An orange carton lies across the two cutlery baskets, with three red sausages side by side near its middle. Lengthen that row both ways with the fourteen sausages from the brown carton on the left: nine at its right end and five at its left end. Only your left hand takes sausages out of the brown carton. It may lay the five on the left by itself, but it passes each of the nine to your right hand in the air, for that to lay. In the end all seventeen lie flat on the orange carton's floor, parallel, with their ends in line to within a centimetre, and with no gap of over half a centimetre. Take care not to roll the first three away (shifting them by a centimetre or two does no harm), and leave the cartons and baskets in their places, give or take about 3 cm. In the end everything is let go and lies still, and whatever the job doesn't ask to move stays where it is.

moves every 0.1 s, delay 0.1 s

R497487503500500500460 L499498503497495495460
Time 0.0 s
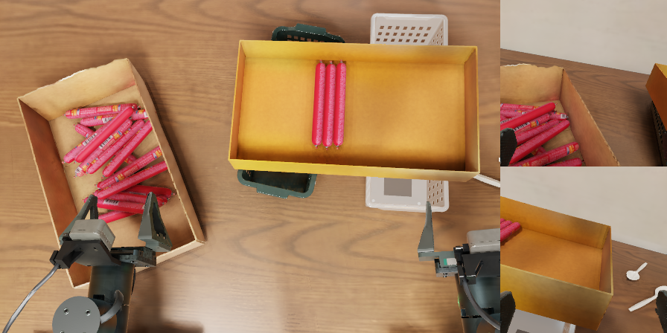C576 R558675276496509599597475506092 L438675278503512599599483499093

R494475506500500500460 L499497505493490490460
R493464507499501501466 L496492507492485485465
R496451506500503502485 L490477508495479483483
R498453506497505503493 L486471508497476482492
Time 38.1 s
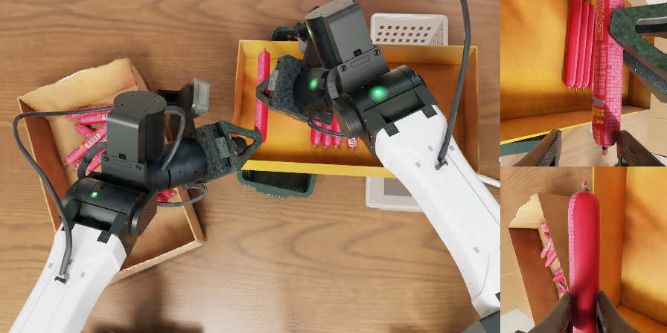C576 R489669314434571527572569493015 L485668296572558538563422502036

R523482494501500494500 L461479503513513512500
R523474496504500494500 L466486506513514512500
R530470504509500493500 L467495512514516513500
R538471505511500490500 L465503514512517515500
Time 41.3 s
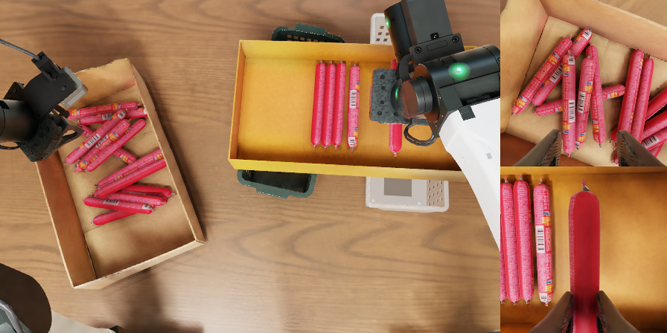C576 R538675311499596529600503492015 L413683308531592524568497427036

R500497505503501499500 L489503504
R500497503 L490503504
R500498502 L490503504
R500498502 L492503503
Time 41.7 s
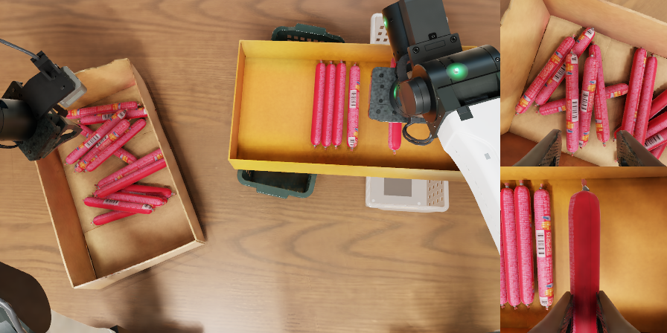C576 R538675312500595530600502492015 L412683309530592524568497427036

R500498501 L495502502
R500498501 L497500501
hold
R499498501
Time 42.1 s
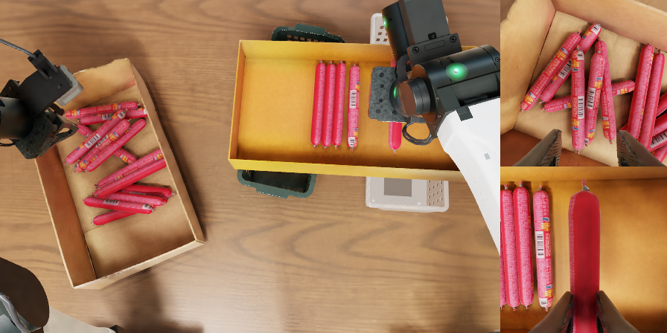C576 R538675312501595531600502491015 L410683309529593524568498427036

hold
hold
hold
hold
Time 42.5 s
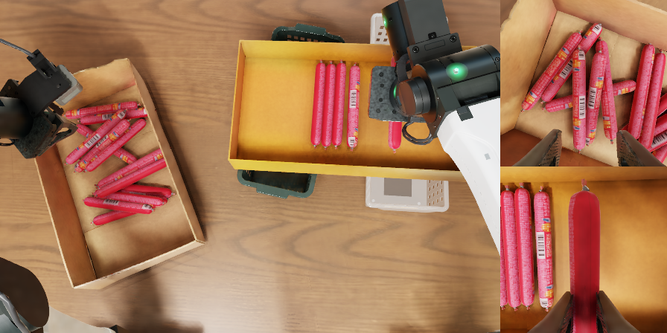C576 R538675313501595531600502491015 L410683310529593524568498427036

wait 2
R493510506 L508513504499503493489
R486520512 L514526508499506487489
R487520509 L515525507499506487495
R491526506496500499500 L518526509501507485500
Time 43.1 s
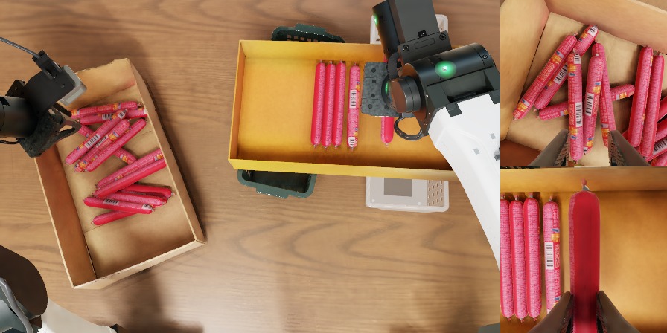C576 R535677316500595533600503492015 L412688311535591521566492425026

R493527507496501499500 L521525512504508483500
R495524506496501499500 L520523511504507484500
R497527502495500498500 L520525509504508484500
R499524502496500498500 L519521509505508486500
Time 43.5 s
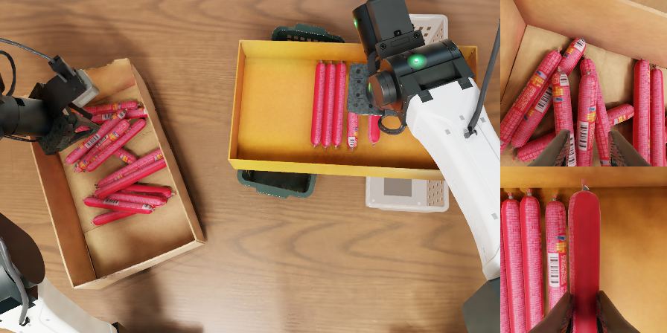C576 R532686318501596529600502492015 L416698313548586517559483421026

R500523501495500498500 L518521509505507486500
R501520498495500498500 L514514507504505490500
R501516498496500498500 L512510505503503493500
R500511499 L510508504502502495500
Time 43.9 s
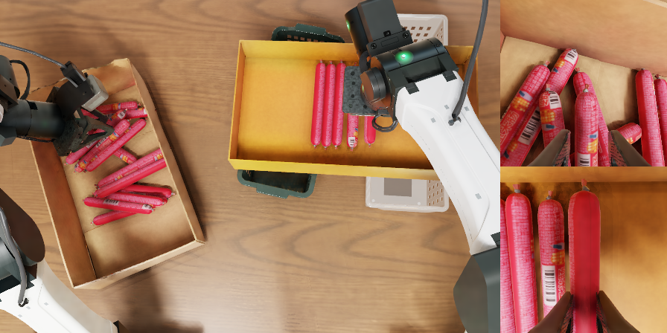C576 R532692319502597525600500492015 L419705314558580515553478418026

R500510499 L510510502500501495500
R501509499 L510509501499501495500
R502510497497501499500 L510507501499501496500
R501511497497501499500 L511506501499501496500
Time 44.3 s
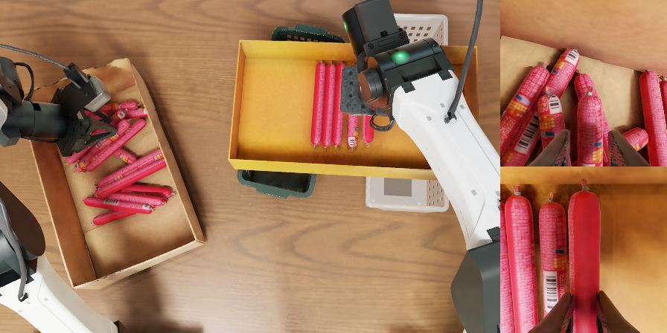C576 R531693319502597525600500492015 L420708315560579515552476418026

R501511497497500499500 L511507501499501496500
R501510498497500499500 L511508501499501496500
R501510498 L512508502499501496500
R501509498 L512506502499501497500
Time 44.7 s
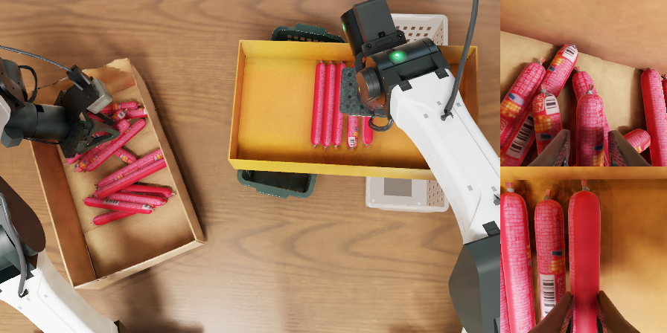C576 R531695319503597523600499492015 L420710314561578513552473419026

R501506498 L511503502500501497500
R501505497 L509501502
R501505497 L508501502
R501505497 L509501502
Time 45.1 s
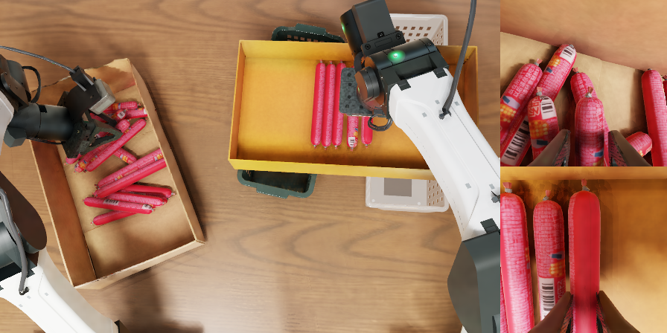C576 R531695320503597523600499492015 L421711314561578512551472419026

R501505497 L508501502
R501505497 L508501501
R501505497 L506501500
R501504498 L503501499
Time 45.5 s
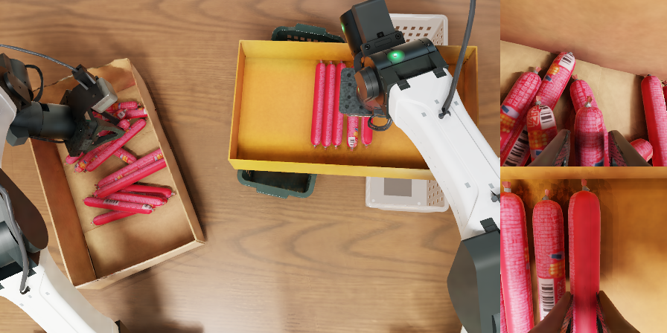C576 R531696319503597523600499492015 L422711315562577513550473418026

R501504498 L502501498
R501503498 L501502498
R501502498 L501502498
R501502498 L501502498
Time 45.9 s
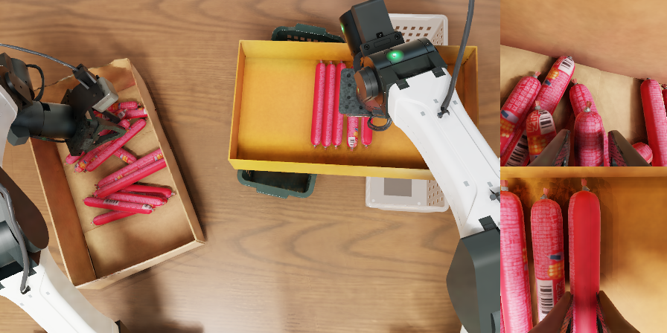C576 R531696319503597523600499492015 L422711315563577513550473418026

R501501498 L501502498
R501501498 L501502498
R501501498 L501501498
hold
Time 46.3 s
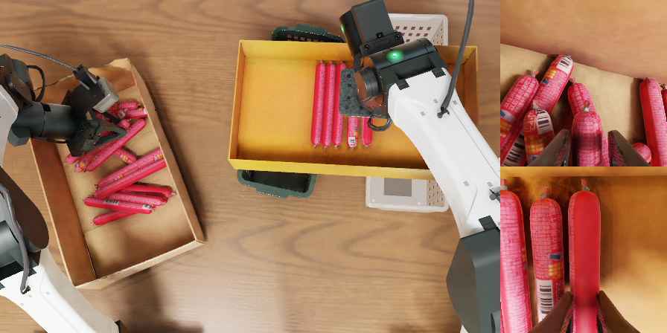C576 R531696319503597522600499492015 L423711315563576512550472418026

hold
hold
hold
L499499500500500500485
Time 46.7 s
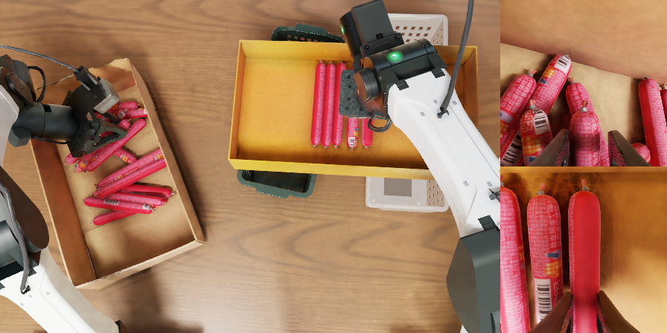C576 R531697319503598522600499492015 L423711315563576512550472418026

L499499500500500500485
L499499500500500500492
L499500501500500500494
L499500501500500500494
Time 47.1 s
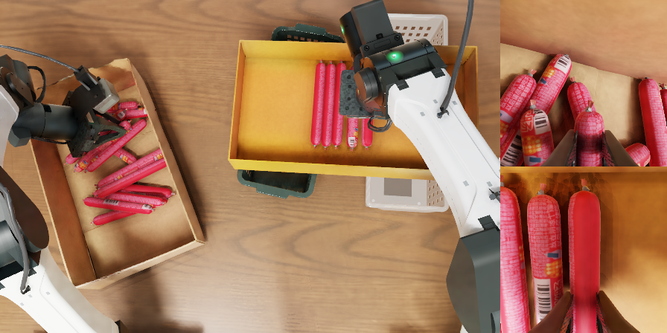C576 R531697319503598522600499492015 L423711315563576512550472418017

L499500501500500500495
L499500501501500501505
L499500502
hold
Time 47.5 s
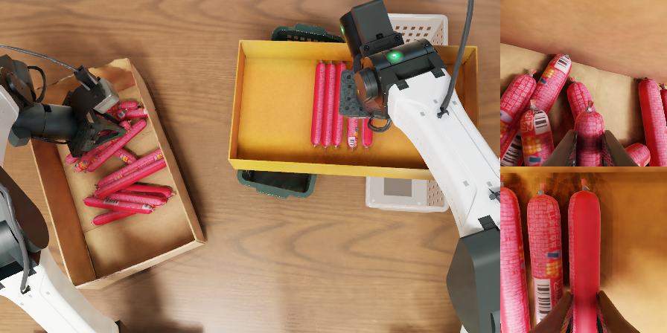C576 R531697319503598522600499492015 L423711315563576512550472418017

hold
R500499500500500500514 L496486501503500502500
R500499500500500500505 L492472501507500504500
R498499500 L492457501508500504500
R496499500 L494443501509500504500
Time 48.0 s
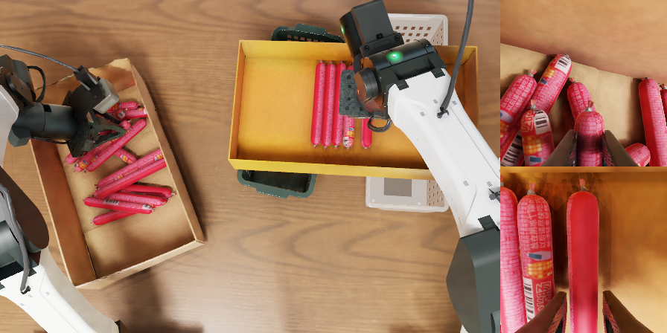C576 R531697319503598522600499492022 L423710315563576512550472418017

R495499501 L493438502509500505500
R495498501501500500500 L495437506508499504500
R495496501 L498438506505497502500
R496495501502501501500 L500444505503496501500
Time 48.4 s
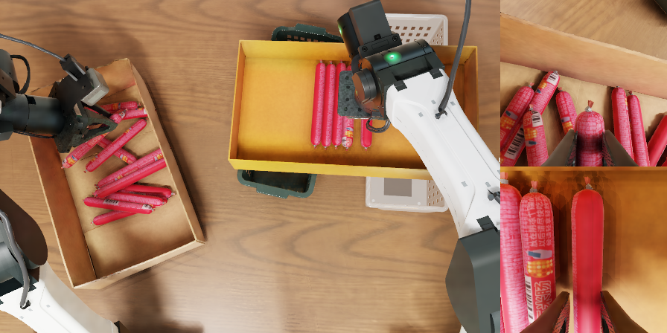C576 R530697319503598522600499492021 L423697314563577513550473418017

R497485502504501502500 L514447508500491498500
R497475502507501502500 L527448509497487494500
R497462501508501503500 L539453510494485492500
R497450499509501504500 L545458510493484491500
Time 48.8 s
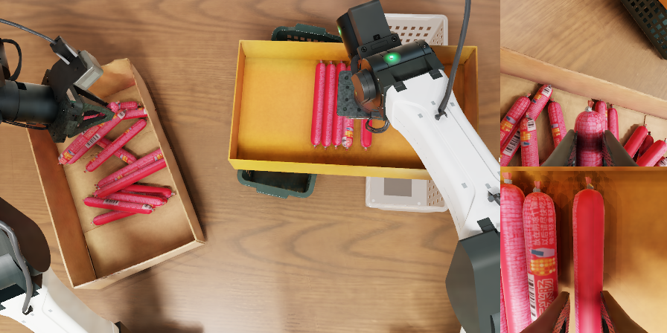C576 R530695319503597523600499492021 L428687315564576513555466424017

R497452500508500504500 L536465509494486492500
R492450502507500511500 L536469507493485491500
R489448502505500517500 L537472506492484491500
R487453501504499518500 L534474503492486491500
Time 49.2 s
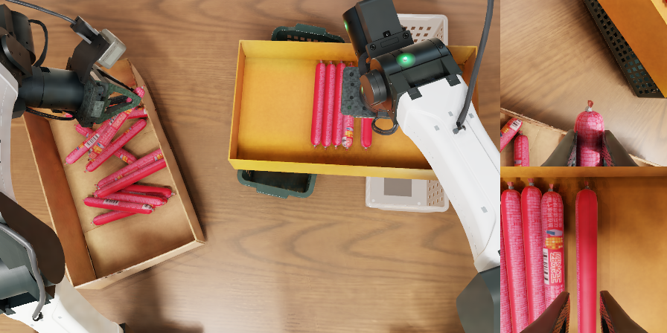C576 R530686316500597525600502492021 L440681318567572515562456434017

R482452501505499521500 L538473501491486490500
R478454497504499523500 L539474502490485490500
R478458496503500521500 L535476500491486491500
R474458494503500523500 L538476500490486490500
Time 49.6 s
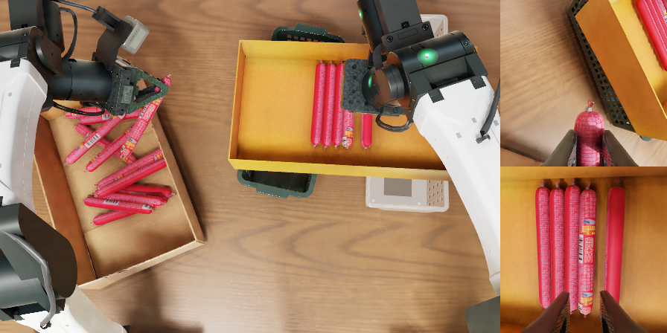C576 R525677315484595526598519494021 L452678321570569517565446447017

R470459493503500524500 L539476501489485490500
R472462494503500522500 L534477499489486491500
R470464492502500523500 L536477498488486490500
R466466489501500524500 L537477500489485490500
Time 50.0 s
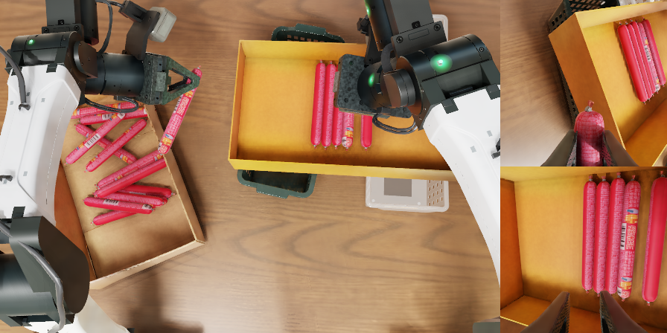C576 R518670313466590527593536494021 L464676323573566518567437460017

R469471488500500521500 L533479499490486491500
R469471485499500522500 L536479498488486490500
R467472485499499522500 L534479499488486491500
R469473484498499521500 L532480499489486491500
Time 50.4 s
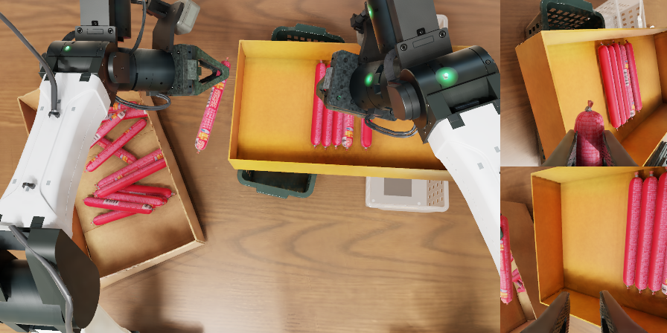C576 R510664312451582529584553493021 L476674325576562521565429475017

R478478487498499515500 L520482496492489494500
R480485490498499511500 L514483497493491496500
R480491494499499509500 L512483499496492497500
R479494495500499508500 L513482501498493498500
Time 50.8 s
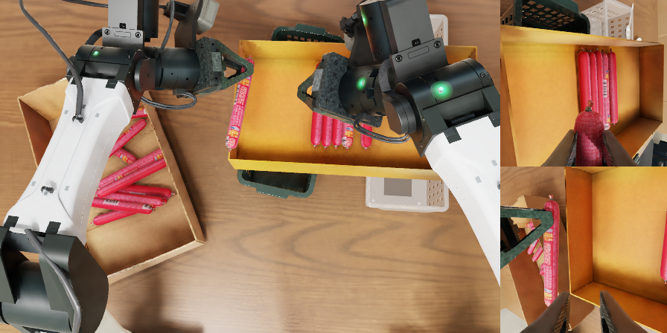C576 R504661310441576528577563492020 L485673325578559521562423488017

R482495496499499506500 L512484499498494498500
R485494496499499505500 L509485499499495499500
R487494498499499505500 L507485500500495499500
R487496499500499505500 L507485500501495499500
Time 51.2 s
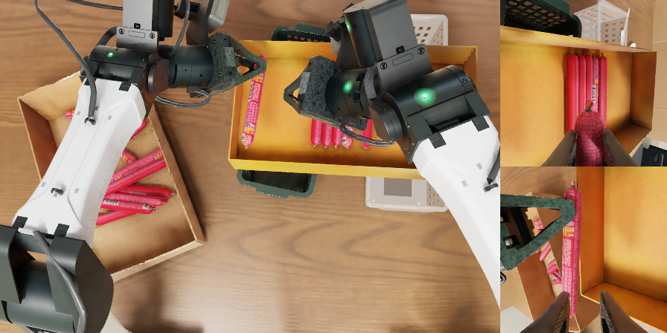C576 R500662310438574528575566492020 L489672325578558522561421494017

R487497499499499505500 L507485500501496499500
R487500498498499504500 L506486499500496500500
R489500498498499504500 L503487499501496500500
R491501499499499503500 L501487500502497500500
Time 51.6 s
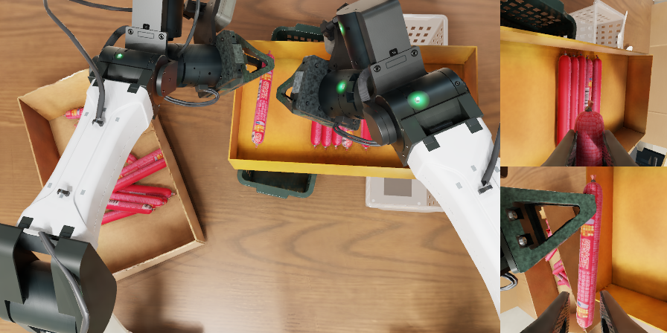C576 R497661310437572529573568492020 L492671326578558523560420498017

R493501499499498503500 L499487500503498501500
R494501499499498502500 L498487499503498501500
R494500499499498502500 L498487499504498501500
R494500499499498502500 L499487499504499501500
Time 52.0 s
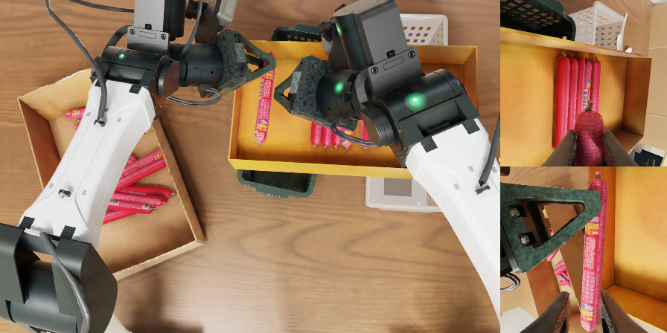C576 R496661310436572529573568492020 L493671326578558523560420499017

R495500499 L499487498503499501500
R496500500 L499489498
R498500501 L499493499
L499498499
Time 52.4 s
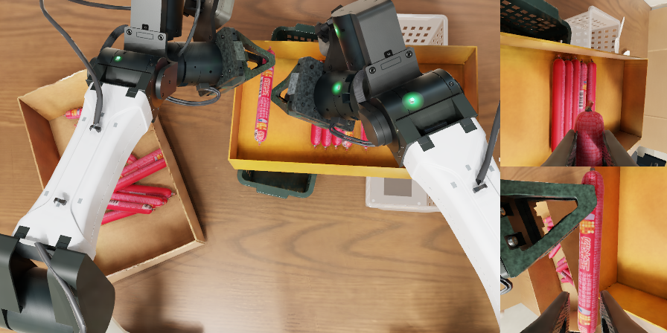C576 R495661309435571527572569492020 L492668326577558526560420497017

R499498501
R500497501
R500497501
R500497501
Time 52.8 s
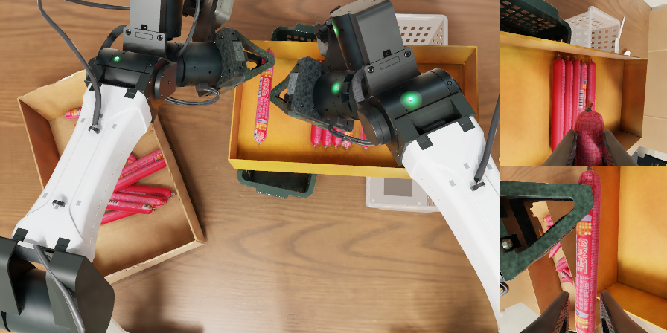C576 R495662309435571526572569492020 L492668326577558526561421498017

R500498501
R500497501
R500498501
R500498501
R500498501
R500498501
R500498501
R500498501
R500498501
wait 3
